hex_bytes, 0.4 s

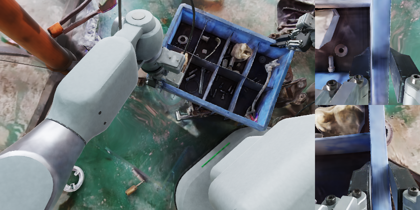R 417 698 340, -51 83 23, 41 1 91, 17. L 20 698 186, 19 98 -9, -41 -1 -91, 17. Camera 1120, 0 99 16, 100 0 0

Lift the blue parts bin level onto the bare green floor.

8137FF7EB800800800FFF8078057E7800800800FFF
